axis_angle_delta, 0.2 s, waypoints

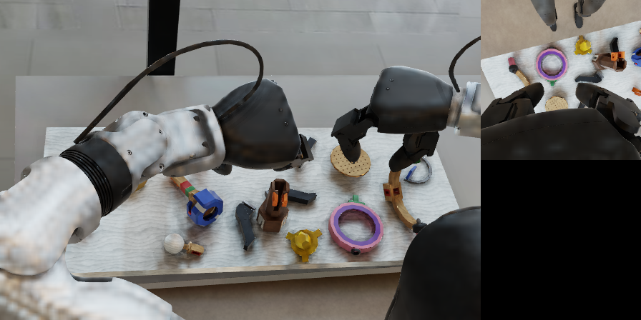R 320 -84 204, -13 6 -99, 20 98 3, 40, tips -22 74 125, -20 121 117, -53 60 56. L 282 78 240, 40 -8 -91, 4 -99 10, 43, tips 4 57 129, 4 108 133, 42 40 58. Camera -135 202 780, 61 -16 -78, -8 -99 14

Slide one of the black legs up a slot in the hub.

right position: -1.4 -3.9 -1.6; rotation: 0.18 -0.72 -0.67 4.1; gripper: 4.5; thumb: 0.0 0.1 0.0; index: 0.0 0.0 0.0
left position: 0.7 -3.2 -4.1; rotation: 0.34 -0.76 -0.55 7.2; gripper: 3.9; thumb: 0.0 0.0 0.0; index: 0.0 0.0 0.0
